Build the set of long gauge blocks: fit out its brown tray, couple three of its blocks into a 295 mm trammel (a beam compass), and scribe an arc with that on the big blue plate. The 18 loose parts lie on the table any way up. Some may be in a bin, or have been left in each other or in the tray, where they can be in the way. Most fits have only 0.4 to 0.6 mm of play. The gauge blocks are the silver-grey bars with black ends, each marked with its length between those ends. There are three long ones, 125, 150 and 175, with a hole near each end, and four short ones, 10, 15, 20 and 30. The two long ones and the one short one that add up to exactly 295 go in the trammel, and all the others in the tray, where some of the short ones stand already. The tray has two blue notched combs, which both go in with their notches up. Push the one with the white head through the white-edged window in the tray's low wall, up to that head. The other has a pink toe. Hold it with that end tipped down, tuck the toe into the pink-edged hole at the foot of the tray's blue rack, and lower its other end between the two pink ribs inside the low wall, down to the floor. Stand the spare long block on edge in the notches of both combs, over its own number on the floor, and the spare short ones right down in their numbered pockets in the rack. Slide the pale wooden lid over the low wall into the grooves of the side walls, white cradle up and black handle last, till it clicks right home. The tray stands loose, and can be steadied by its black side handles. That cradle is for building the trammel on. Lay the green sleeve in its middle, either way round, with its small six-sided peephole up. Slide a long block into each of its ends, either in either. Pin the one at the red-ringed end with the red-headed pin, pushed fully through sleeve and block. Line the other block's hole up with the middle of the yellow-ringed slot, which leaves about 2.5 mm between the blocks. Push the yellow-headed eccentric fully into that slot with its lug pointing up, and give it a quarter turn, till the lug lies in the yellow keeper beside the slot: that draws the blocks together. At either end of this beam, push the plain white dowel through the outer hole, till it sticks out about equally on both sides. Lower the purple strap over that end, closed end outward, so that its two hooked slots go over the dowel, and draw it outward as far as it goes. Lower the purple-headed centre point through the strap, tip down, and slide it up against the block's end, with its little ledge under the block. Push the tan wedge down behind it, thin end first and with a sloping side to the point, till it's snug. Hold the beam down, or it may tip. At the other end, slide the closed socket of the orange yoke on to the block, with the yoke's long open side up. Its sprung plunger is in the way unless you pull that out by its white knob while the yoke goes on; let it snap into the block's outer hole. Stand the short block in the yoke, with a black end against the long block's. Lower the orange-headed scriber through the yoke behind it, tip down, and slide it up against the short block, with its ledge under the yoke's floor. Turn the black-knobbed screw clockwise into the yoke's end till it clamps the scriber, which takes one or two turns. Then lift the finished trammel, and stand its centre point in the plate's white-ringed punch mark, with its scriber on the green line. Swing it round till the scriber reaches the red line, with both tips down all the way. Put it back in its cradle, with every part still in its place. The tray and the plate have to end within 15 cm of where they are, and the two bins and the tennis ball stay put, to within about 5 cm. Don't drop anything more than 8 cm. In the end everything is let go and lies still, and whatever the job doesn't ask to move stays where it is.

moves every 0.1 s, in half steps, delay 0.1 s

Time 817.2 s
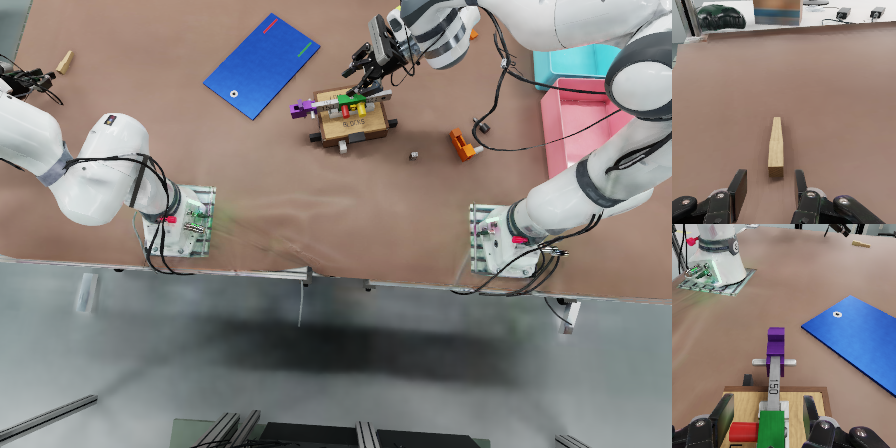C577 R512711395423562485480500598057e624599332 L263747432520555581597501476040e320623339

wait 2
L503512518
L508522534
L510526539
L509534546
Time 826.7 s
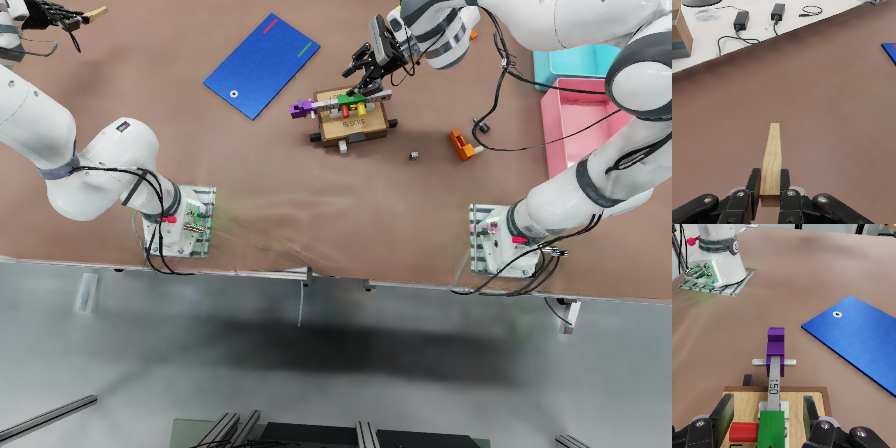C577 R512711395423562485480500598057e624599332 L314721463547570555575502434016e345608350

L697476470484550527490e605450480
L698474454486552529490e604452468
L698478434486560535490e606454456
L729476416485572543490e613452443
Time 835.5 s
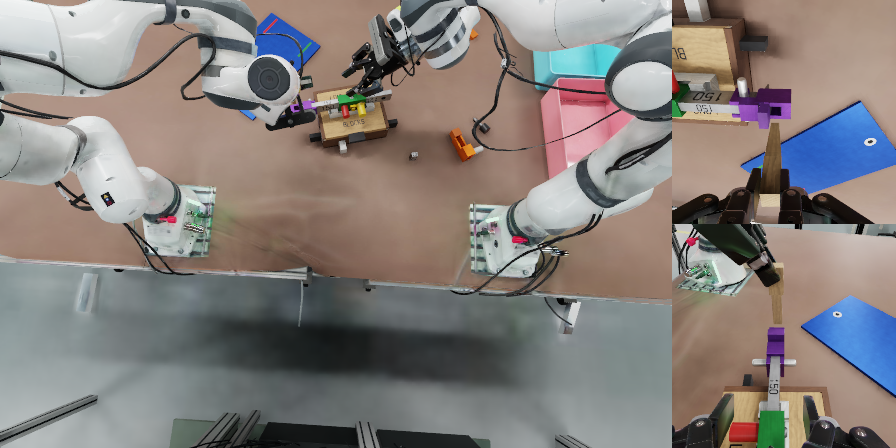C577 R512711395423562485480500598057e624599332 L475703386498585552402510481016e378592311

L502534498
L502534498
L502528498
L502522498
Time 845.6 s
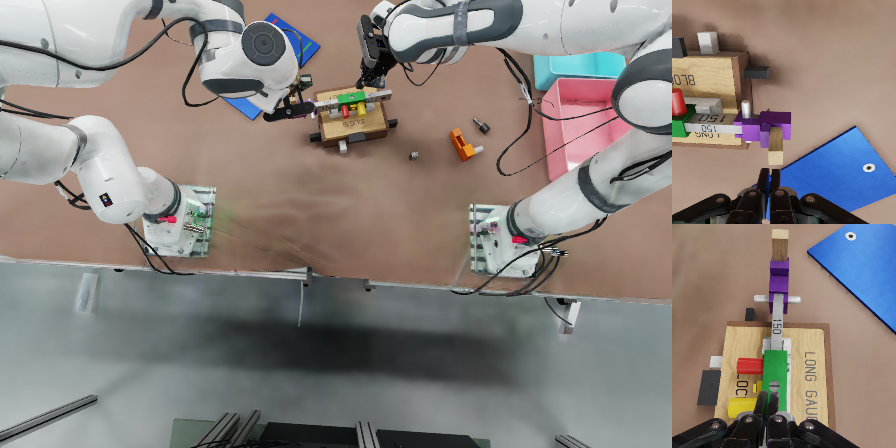C577 R523714396458590492478499598002e623597326 L475702384501594533403508479002e377592313

R543510513507502447498 L507516512446504503498
R543510515509502447498 L513522509448506503498
R537516518507502453498 L516536503462506502498
R529522520506504462498 L518544499474504504498
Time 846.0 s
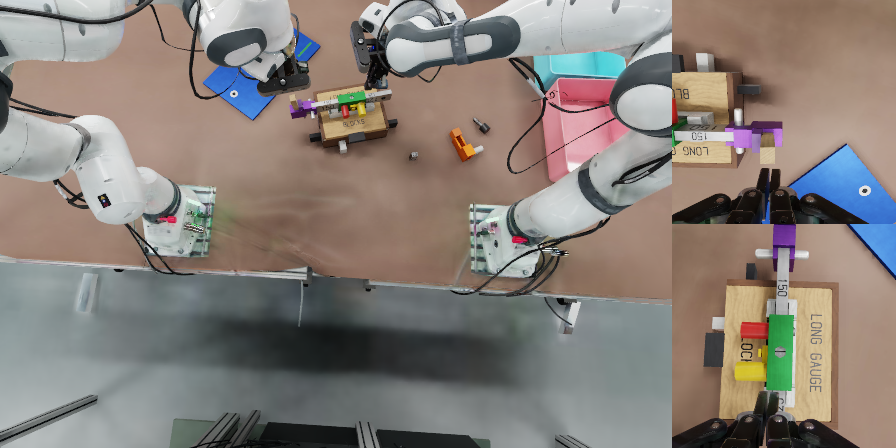C577 R529715396481598497478499597002e622597325 L473703387501600510402503479002e380592318

R521528523504504468498 L515548491482504503498
R513536523503504476498 L515534485486504501498
R507538524501502482498 L513520485490504499498
R503538522501502488498 L513508489492502496498
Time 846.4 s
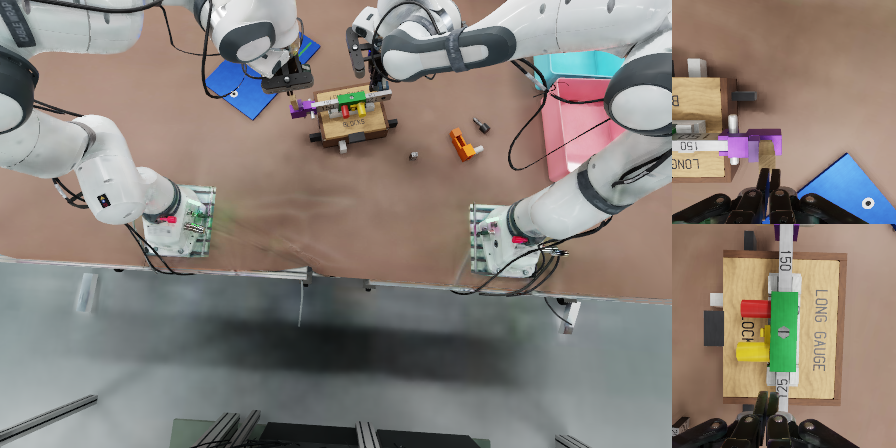C577 R533716396493600499478500598002e620598326 L474709388498600504402499479002e386592322

R505536522501502488498 L512502491492502496498
R503534522501502490498 L512502491492502496498
R503532522503502490498 L512504491492502496498
R501528522504502492498 L508504492494502498498
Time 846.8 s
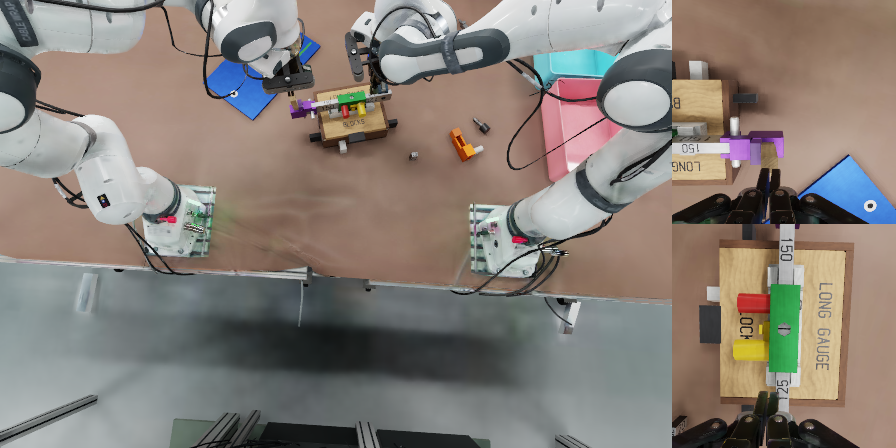C577 R533720396496600498478501598002e619599328 L475709387499600502402500479002e386592322

R499524522504502492498 L504504496
R497518522504502494498 L502504498
R495516522504502494498
R495514522504502494498
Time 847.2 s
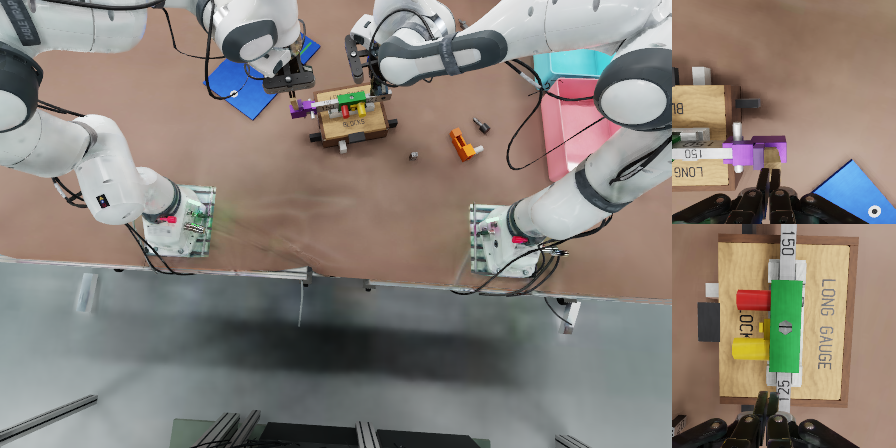C577 R534721396497600498478501598002e619599328 L476709387500600500402500480002e387592323

R497514522504502494498
R497514518502502496498
R497512512
R498506506
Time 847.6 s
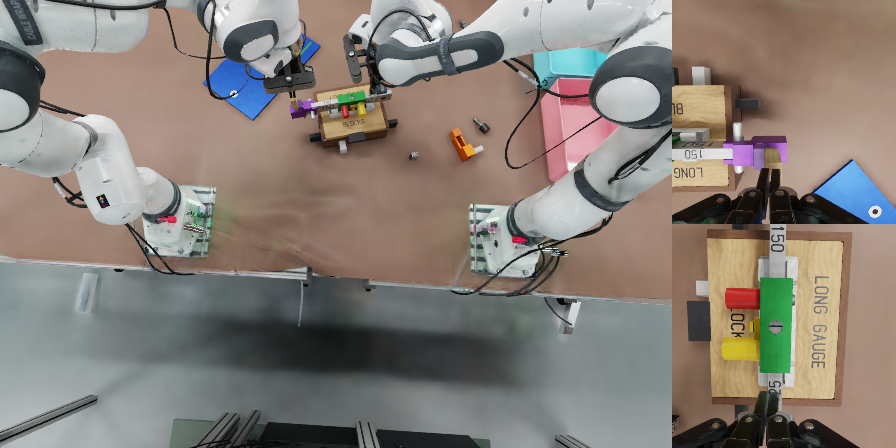C577 R533723398499600500479500598002e617600330 L476710387500600500402500480002e387592323

hold
R502496498
R504494496
R506494496
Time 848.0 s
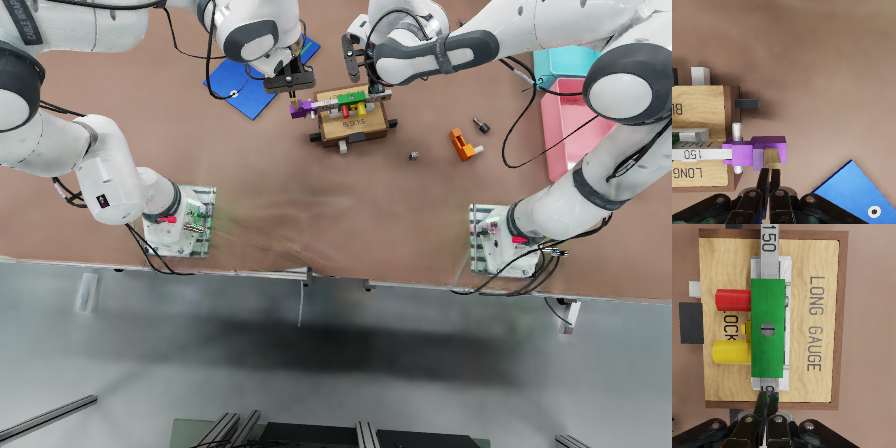C577 R533724400499600499479500598002e616601332 L476710387499600500402499480002e387592323

R506494496
R506494496
R506494496
R506494498
R504494498
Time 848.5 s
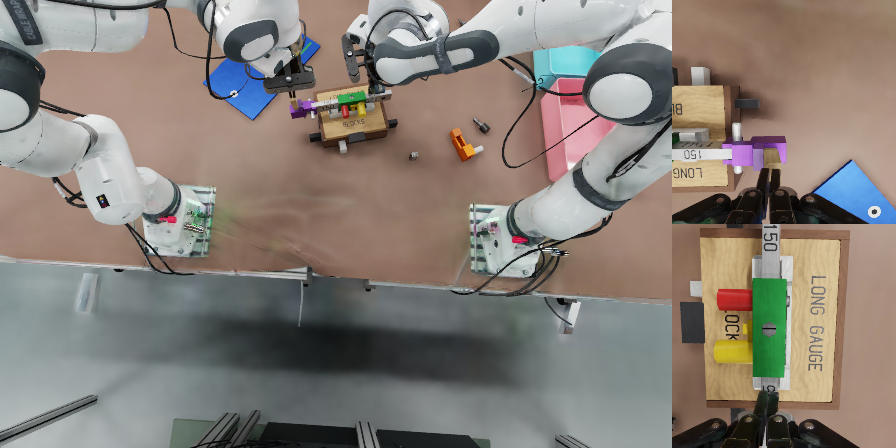C577 R533724399499600499479501598002e617601331 L476710387499600500402499480002e387592323

R504496498
R504500498
R504502496
R504504496
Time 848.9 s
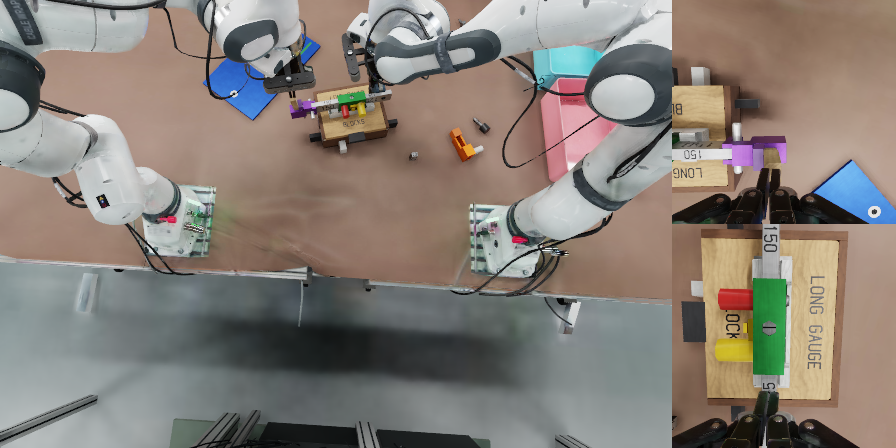C577 R533723399499600500479500598002e617601331 L476710387499600500402499480002e387592323

R504504496
R504504498
R502502498
hold
hold
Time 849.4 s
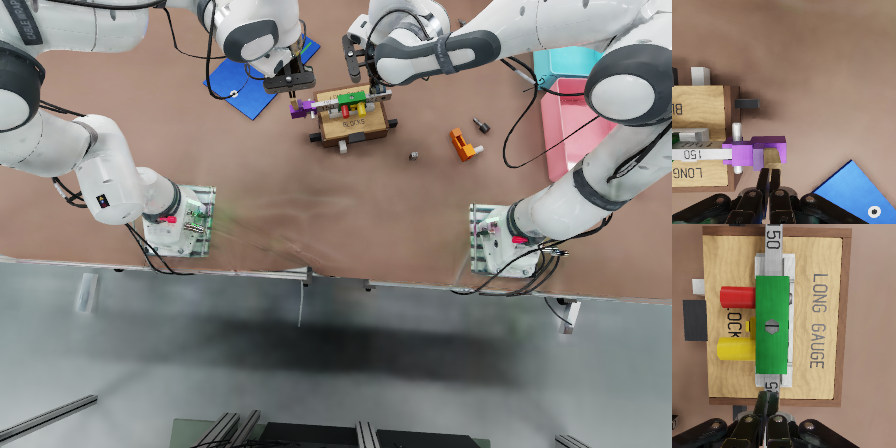C577 R534723399500600499479501598002e617601331 L476710387499600500402499480002e387592323

R498506502 L500502500
R498514502 L500504498
R498522502 L500506498
R496526502 L500510500
R494526504 L500512500
R492526504 L500514500
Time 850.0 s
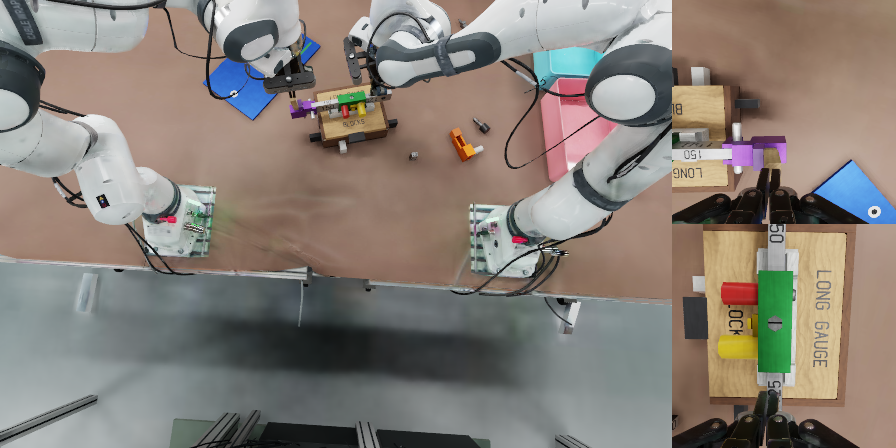C577 R535725398500600499479501598002e617601331 L476710387499600500402499480002e387592323

R490526507 L500518500
R488528509 L500520500
R488524509 L500524500
R487522509 L500528500
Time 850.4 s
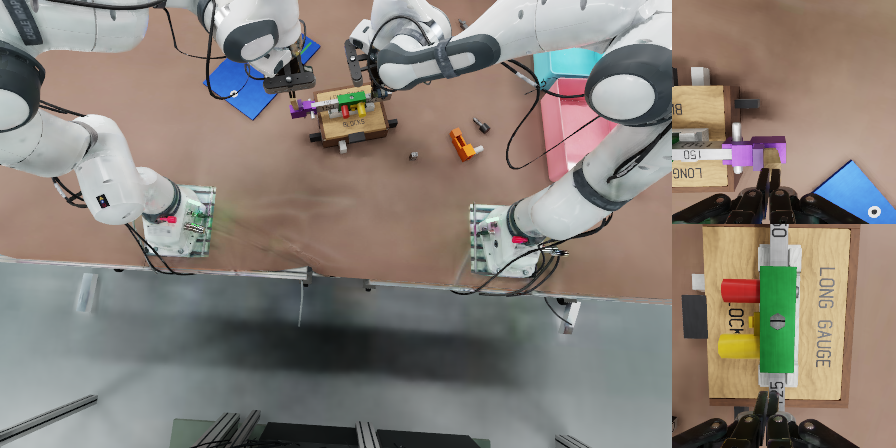C577 R535726398500600499479501598002e617601331 L475710387499600500402499480002e387592323

R487518509 L502532500
R487518509 L502534502
R487518509 L504536502
R487518509 L504536502
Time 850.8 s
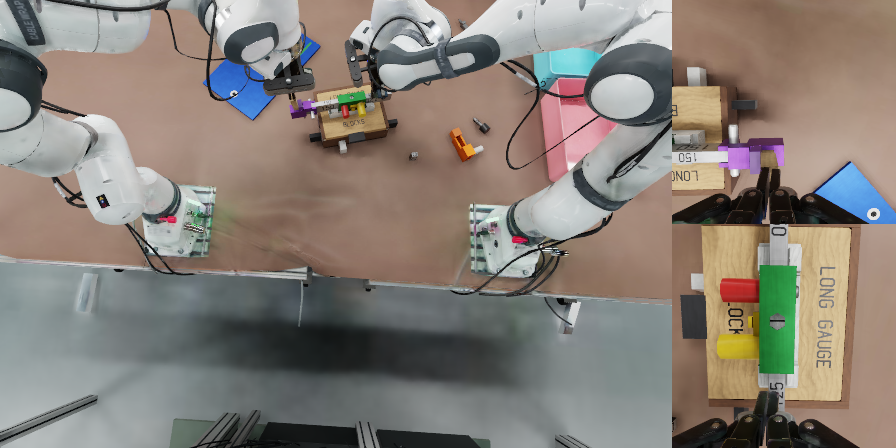C577 R535727398500600499479501598002e617601331 L475711386499600500402499480002e388592323

R488518509 L506534502
R488518507 L506532502
R490518507 L506530502
R490518505 L506530502
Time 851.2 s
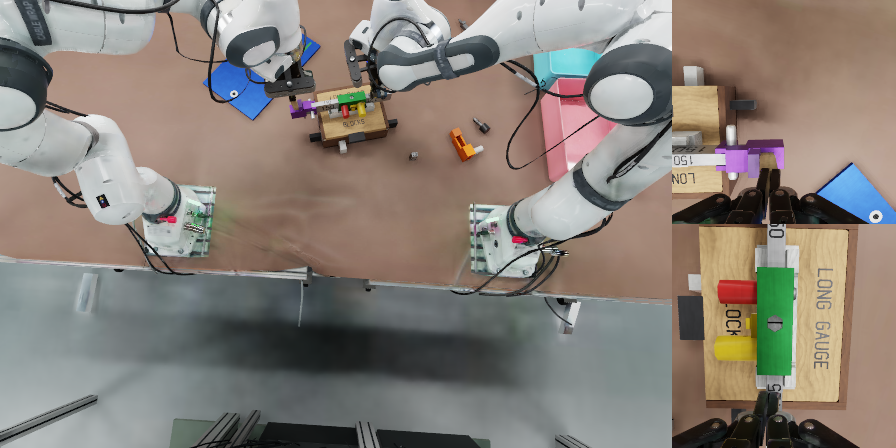C577 R535727398499600500479500598002e617601331 L475714387498600500402498480002e389592324

R490518505 L504530500
R490518505 L504532500
R490518505 L504530500
R490518505 L504526500
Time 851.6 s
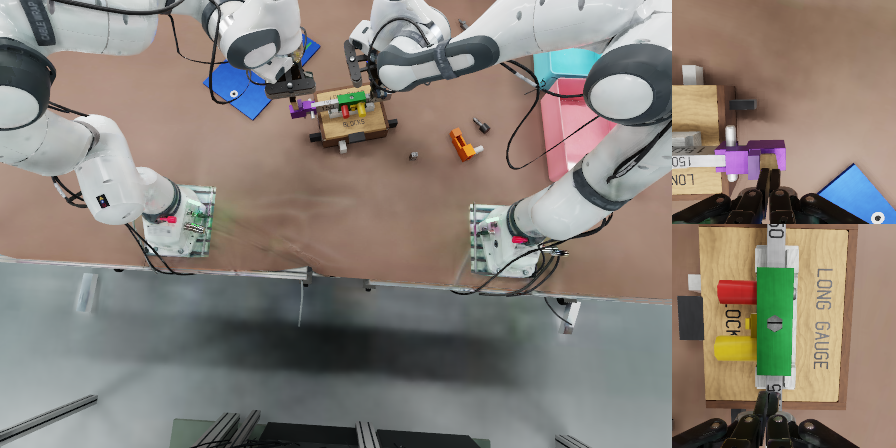C577 R535727398499600500479500598002e617601331 L475715387498600500402499480002e390593324

R490518505 L504522500
R490518505 L504518500
R490518505 L504512500
R490518505 L504508500
R490518505 L504508500
R490518505 L504508500
R490518505 L504508500
R490518505 L504508500
R490518505 L504508500
R490518505 L502508500
R490518505 L502508500
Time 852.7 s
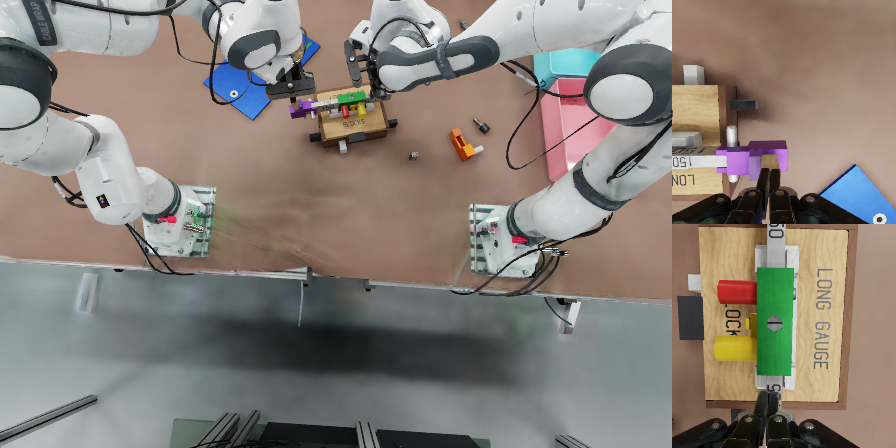C577 R535727398499600500479500598002e617601331 L476715387499600500402499480002e390593324

R490518505 L500508500
R490518505 L500506500
R490518505 L500506500
R490518505 L500506500
R490518505 L500506500
R490518505 L500506500
R490518505 L500504500
R490518505 L500504500
R490518505 L500504500
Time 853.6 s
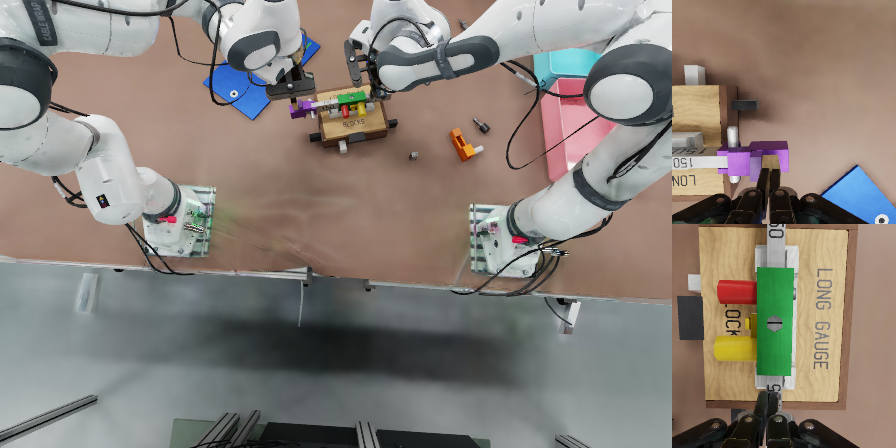C577 R535727398499600500479500598002e617601331 L476716387500600500402500480002e390593324

R490518505 L500504500
R490518505
R490518505
R490518505
R490518505
R490518505
R490514505 L500494500
R490510505 L500484500
R490506505 L500470500
R490500505 L500458500
R492490504 L500428500
R492478504 L498398500
R492478504 L498400500
R496450504498500498540 L496414498
R502424502498498498540 L494438496
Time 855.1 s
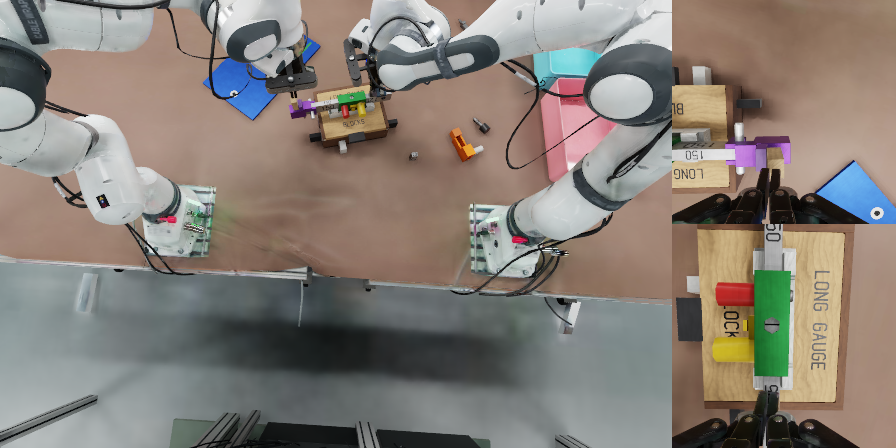C577 R534726399499600501479499598003e617601331 L477709387499600500402499480002e389592323

R530412496498484498540 L490456495
R558408493498472500535 L490464495
R565422486496470500523 L492466496
R583434481496468500511 L494472500
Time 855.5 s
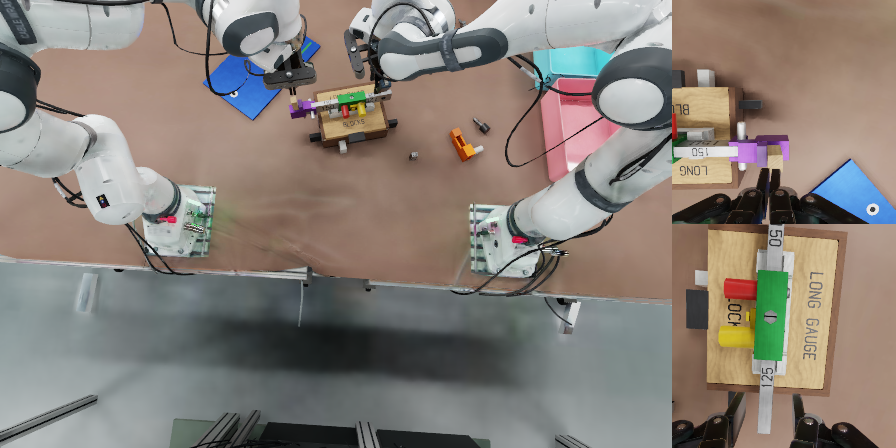C577 R536717401500600502472498596044e619599328 L476706386500600499402500480002e386592322

R593442474494464500500 L496484502
R586452471494466502500 L496494506
R590448471492464502500 L496504506
R594446470494460502500 L496508506
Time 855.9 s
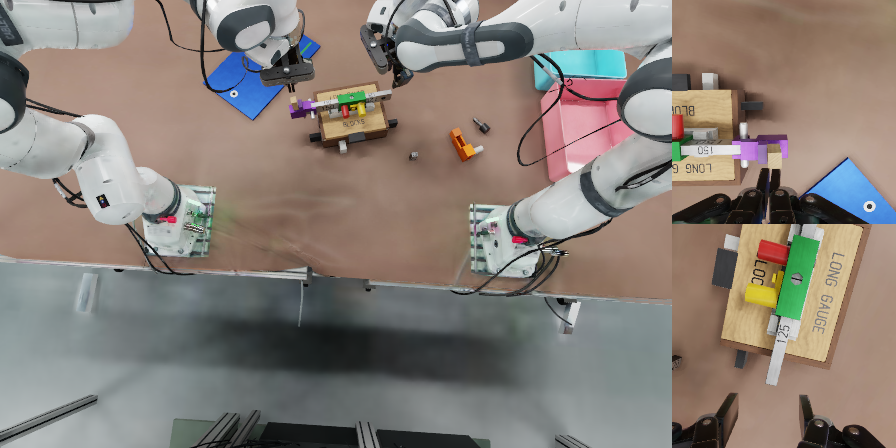C577 R547711401501600502456499590050e625595321 L476702386501600499402500480002e384592321

R586448469494464502500 L498508506
R588446469494462504500 L498508504
R584448467494464504500 L500508502
R580452467494466504500 L500508502
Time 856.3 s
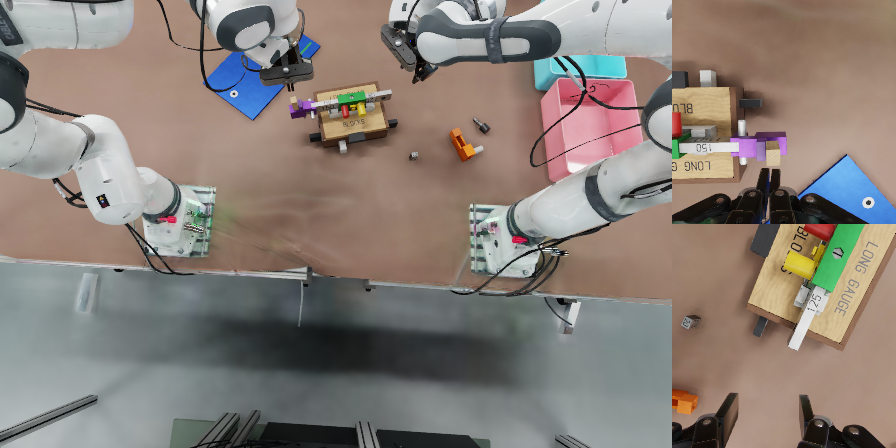C577 R558706401502600502440499580050e631593314 L476702387500600500402500481002e384592321

R558462470494476504500 L502508500
R548466469494478504500 L502506500
R540470470492480504500 L502504500
R538472472492480504500
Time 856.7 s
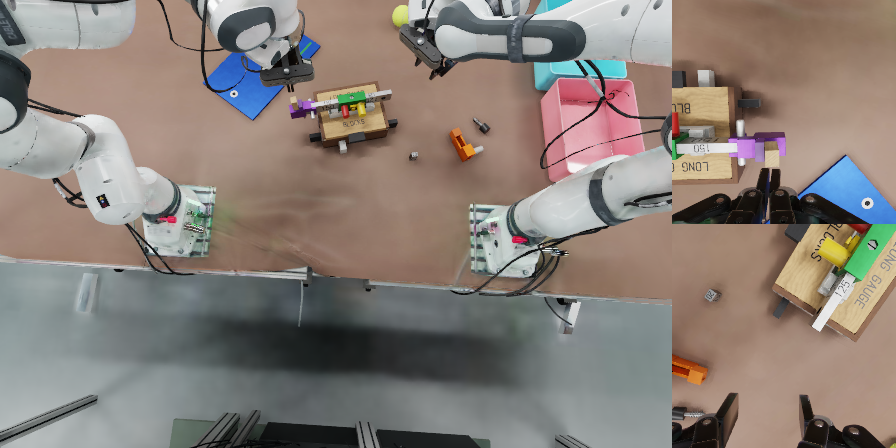C577 R567701400502600503431500572050e635592308 L475703386499600500402499480002e384592321

R537472474492484506500
R533474476494486506500
R529476474494488506500
R526476472494488506500
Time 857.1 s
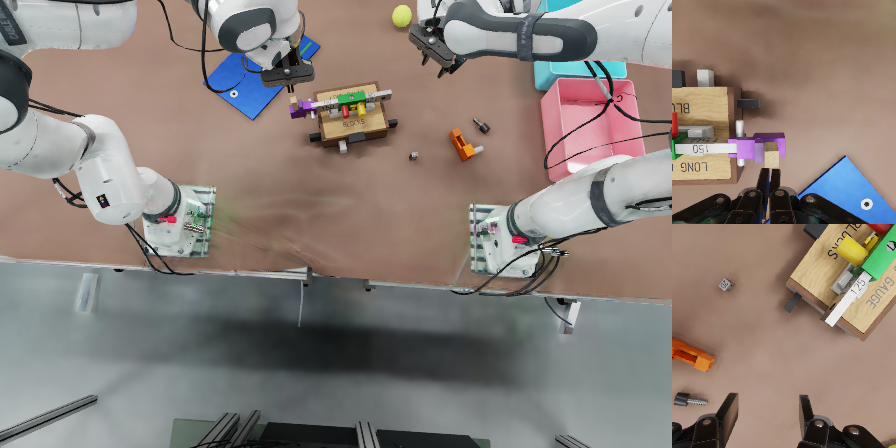C577 R571700400502600502426500567050e637591305 L475703386499600500402499480002e384592321

R524476472494488504500
R525476474492488504500
R519478475492490504500
R515482477494494506500
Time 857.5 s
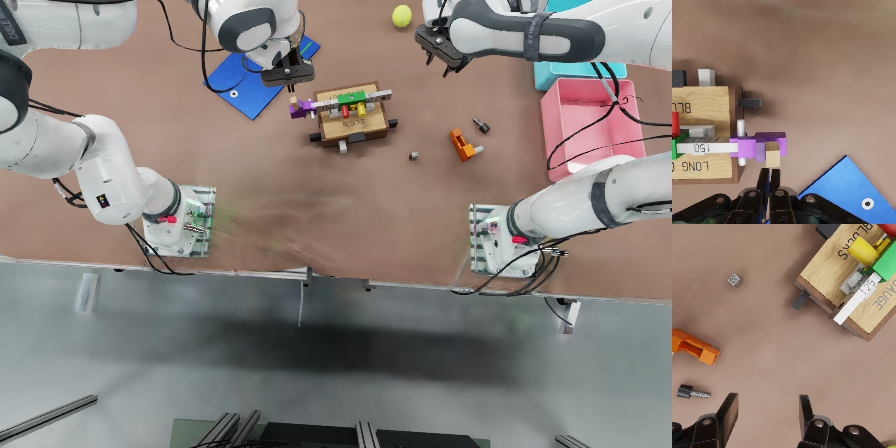C577 R574698399503600502423501563050e639591304 L476703387499600500402499480002e384592321

R511484477494496506500
R507486478494496506500
R507486478494496506500
R505486478494496506500
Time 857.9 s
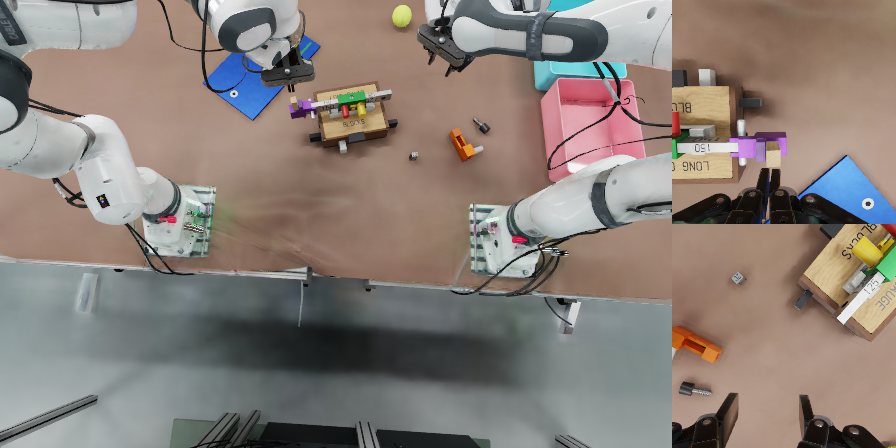C577 R575698399502600502422501562050e639591303 L476703387499600500402499480002e384592321

R507486482496498504500
R505488486
R503494490
R498500494
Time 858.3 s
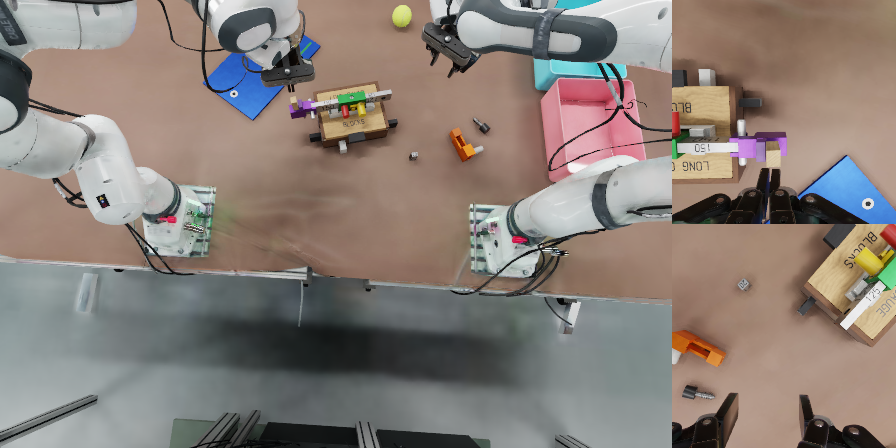C577 R576696397500600500421500562050e640591301 L476703387499600500402499480002e384592321

R496504498
R496504502
R496504504
R498502506
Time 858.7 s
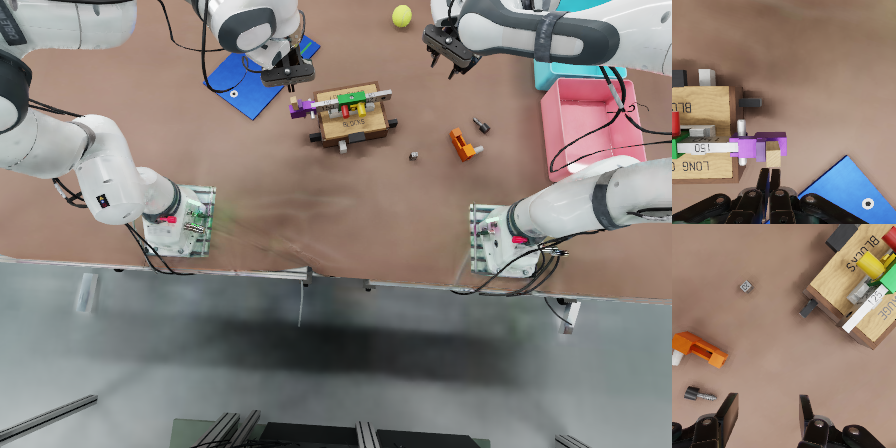C577 R576696395500600500421500561050e641591299 L476703387499600500402499480002e384592321

R496502506
R496502506
R496502504
R496502504
R496502504
R498506504498498498500e494500508
R504514506498494496500e489500513
R516526505493488490500e479500519
R528542502491480485500e470502528
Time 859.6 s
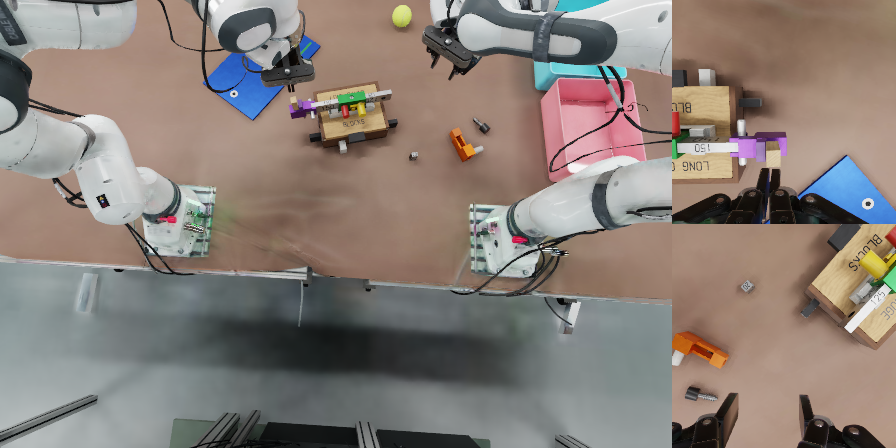C577 R576697395501600499421501561050e640591300 L476703387499600500402499480002e384592321

R542556499485474479500e462502538
R554568497480466475500e459504553
R564576496474460473500e460506565
R570580494470454474500e464510576
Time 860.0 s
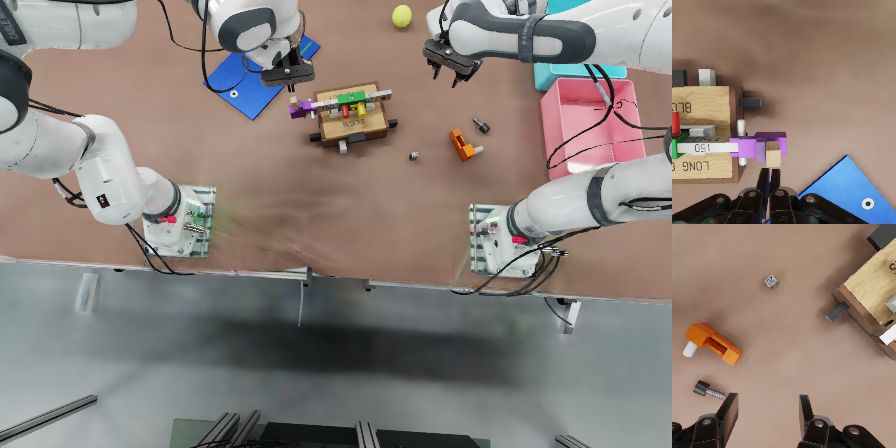C577 R581706393509599491414512550050e635591304 L476703387499600500402499480002e384592321

R572578490465450478500e473512588
R569574486459448482500e488516595
R565564482457446491500e502518598
R557554481456444497500e516520595
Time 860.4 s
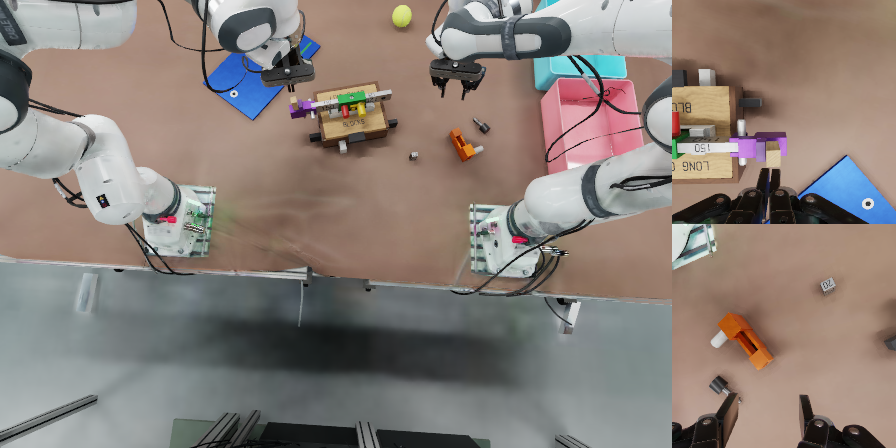C577 R591718389521595477407527525050e632593315 L476703387499600500402499480002e384592321

R551542483456444503500e531520590
R545526483459444510500e551522585
R539510488461444518500e569522580
R534496494463446524500e582522569
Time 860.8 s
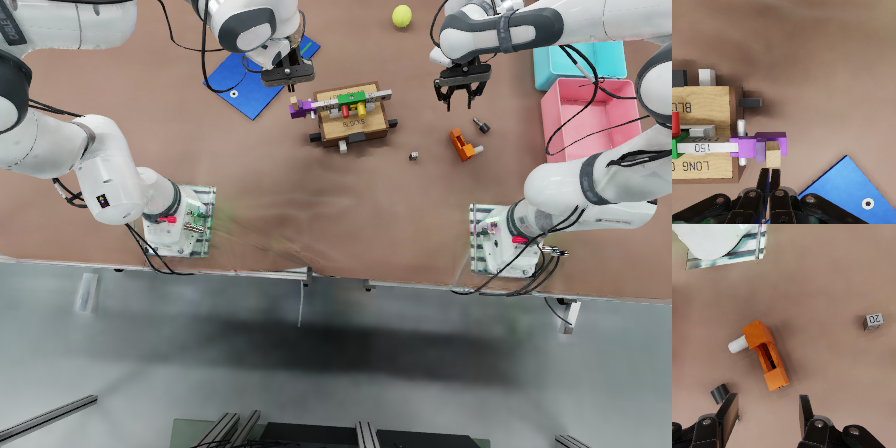C577 R597725384526589463404527497050e634595325 L476703387499600500402499480002e384592321

R528486504470450528500e588522559
R523478511476456528500e585520547
R519474513483462525500e578518535
R519474511489468519500e570516524
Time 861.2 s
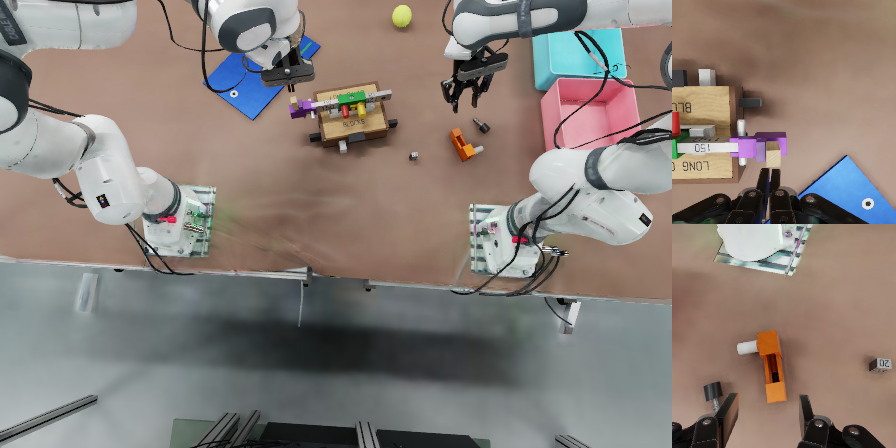C577 R600723383522587455404509472050e645597332 L476703387499600500402499480002e384592321

R519476511493474514500e557512515
R516484507496480508500e539510510
R514492505498486502500e525506509
R516498503500490496500
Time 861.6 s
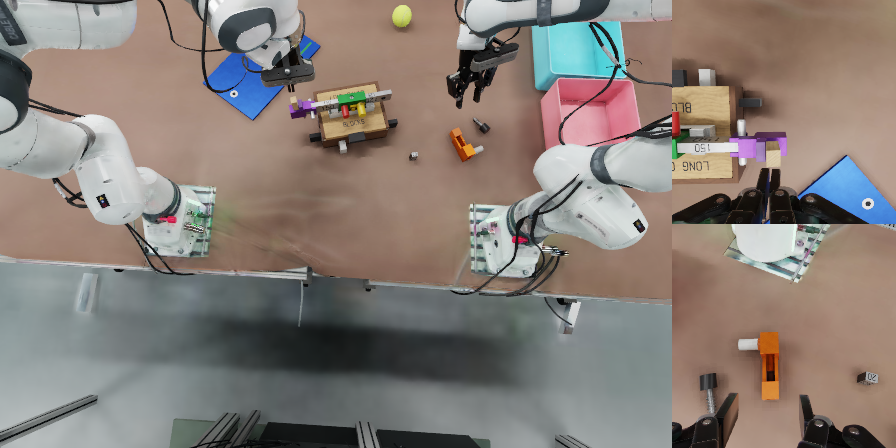C577 R601719384517587453407498463050e652599334 L476703387499600500402499480002e384592321

R516500503502490494500
R516502503502492492500
R516502503502492492500
R512502501502494494500
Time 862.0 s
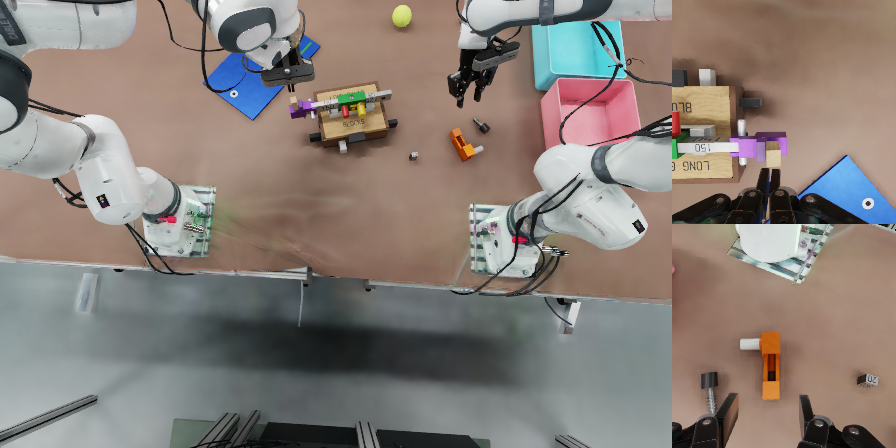C577 R602719384518587453408498461050e653599335 L476703387499600500402500480002e384592321

R504502500
R500500500
hold
hold
